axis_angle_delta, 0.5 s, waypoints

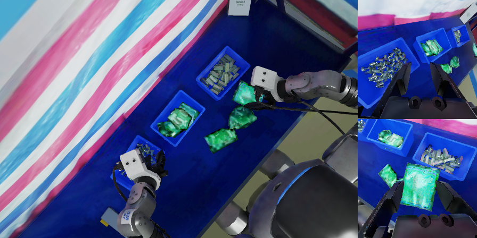R 221 -176 93, 48 41 -78, 48 -86 -16, 62. L 292 131 106, 37 -56 -74, -38 -82 43, 37. Camera 236 95 890, 10 -10 -99, -72 -70 0

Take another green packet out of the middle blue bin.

right position: -2.8 -6.6 -1.6; rotation: -0.19 -0.95 0.26 3.2; gripper: 2.1
left position: 0.0 0.0 0.0; rotation: -0.85 -0.12 -0.51 0.1; gripper: 3.6
